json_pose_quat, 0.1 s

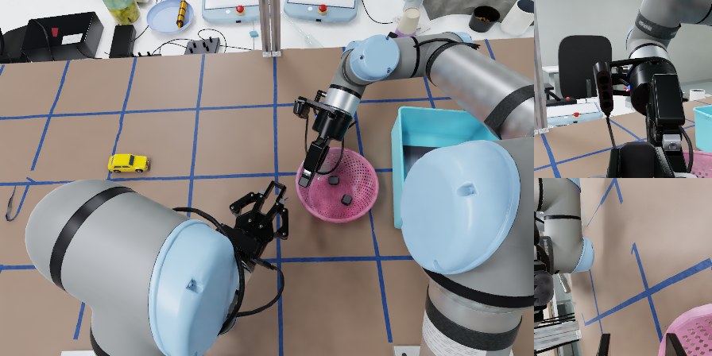R 469 -72 131, -76 43 -49, 42 -25 -87, 41. L 426 -5 187, 87 -49 -1, -49 -87 0, 25. Camera 167 -10 806, 42 4 -91, -2 -100 -5
{"right": {"position": [0.469, -0.072, 0.131], "rotation": [0.436, -0.748, -0.430, 0.256], "gripper": 0.041}, "left": {"position": [0.426, -0.005, 0.187], "rotation": [0.176, 0.688, -0.181, 0.680], "gripper": 0.025}}

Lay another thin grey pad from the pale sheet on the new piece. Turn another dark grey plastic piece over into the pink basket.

{"right": {"position": [0.469, -0.051, 0.144], "rotation": [0.509, -0.700, -0.403, 0.297], "gripper": 0.046}, "left": {"position": [0.429, -0.008, 0.188], "rotation": [0.177, 0.687, -0.181, 0.681], "gripper": 0.000}}
